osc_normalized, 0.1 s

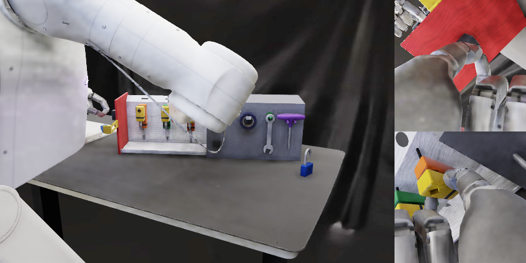R 499 -165 125, 93 27 -26, 27 -96 -6, 20, tips -41 -86 194, -40 -114 195, -23 -77 97, -3 -80 91, 15 -86 82. L 425 100 113, 22 -76 -61, 94 33 -7, 0, tips -35 95 189, -36 99 189, -20 77 100, 0 78 93, 19 82 85. Camera -416 -695 397, 84 46 -29, 48 -87 0

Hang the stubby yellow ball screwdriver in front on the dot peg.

[0.000, 0.000, 0.000, 0.000, 0.000, 0.000, 1.00, 0.000, 0.000, 0.000, 0.000, 0.000, 0.000, 0.000, 0.000, 0.000, 0.000, 0.000, 0.000, 0.000, 0.000, 0.000, 0.000, 0.000, 0.000, 0.000, 0.000, 0.000, 1.00, 0.000, 0.000, 0.000, 0.000, 0.000, 0.000, 0.000, 0.000, 0.000, 0.000, 0.000, 0.000, 0.000, 0.000, 0.000]
